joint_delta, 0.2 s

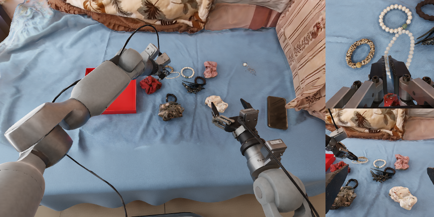R joints -102 77 35 126 13 -11 -4, 417 -222 254, 95 12 -29, 12 -99 0, 100. L joints 13 -81 29 -44 -22 26 27, 677 -59 63, 40 -50 -76, -82 -57 -5, 6. Camera 104 29 820, 46 -6 -89, -5 -100 4

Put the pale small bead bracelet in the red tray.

L522543480442489528475494
